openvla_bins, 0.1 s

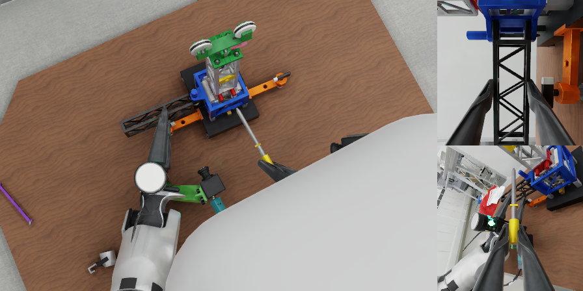R 67 23 659, -78 -51 37, 52 -17 84, 9. L -72 -32 752, 12 -98 17, -1 17 98, 34. Camera 817, 0 -17 -99

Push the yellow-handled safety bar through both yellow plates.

126 125 126 120 122 136 0 128 128 128 128 128 128 0
